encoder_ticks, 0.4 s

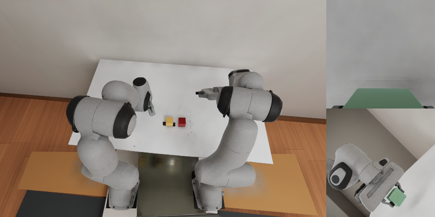R joints -3 24 -18 -124 74 73 -61, 481 -203 168, -5 100 -1, 71 3 -71, 78. L joints -16 7 0 -146 -13 157 -75, 451 118 67, 5 -10 -99, 91 41 0, 47. Camera -134 26 1067, 49 0 -87, 1 -100 1
2009,2324,1845,636,2890,2879,1352,78,1867,2123,2043,386,1905,3832,1200,47

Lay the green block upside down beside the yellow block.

2057,2259,1876,560,2965,2948,1367,78,1890,2037,2013,339,1443,3856,1745,1
